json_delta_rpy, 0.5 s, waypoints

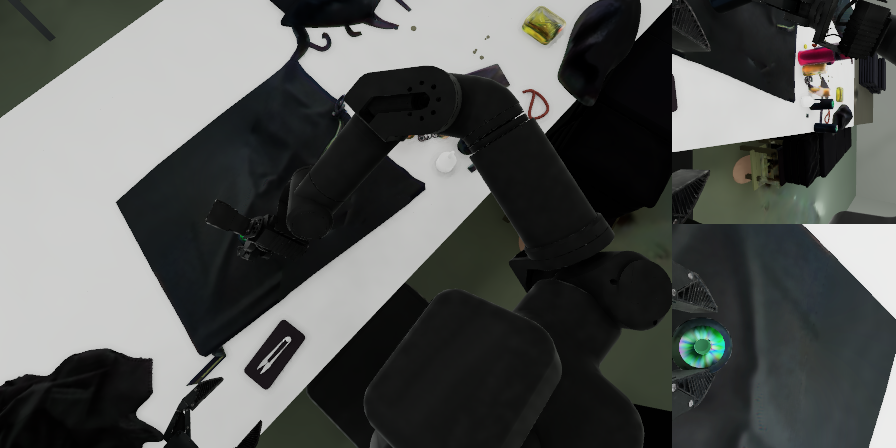R 484 37 132, 45 20 -87, 40 -91 0, 50. L 221 240 253, 3 -91 -41, -100 -3 0, 100. Camera 195 31 994, 18 -18 -97, -71 -71 0

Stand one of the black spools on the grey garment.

{"right": {"position": {"x": 2.0, "y": 2.2, "z": -19.3}, "rotation": {"roll": 0.4, "pitch": -0.4, "yaw": 0.0}, "grip": 0.07}, "left": {"position": {"x": 0.2, "y": 0.1, "z": 0.1}}}
